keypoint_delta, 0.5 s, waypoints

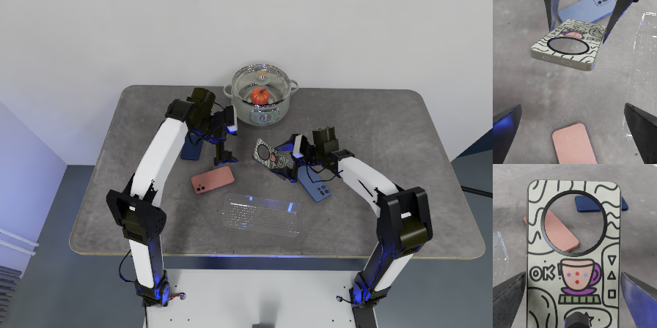R 101 774 484, -85 48 21, 23 -2 97, 80. L -30 691 477, 57 81 11, 6 9 -99, 87. Camera 925, 1 86 52, 100 -1 0

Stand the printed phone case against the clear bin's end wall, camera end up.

R487489494506491523474484446 L505490498501493480524491490
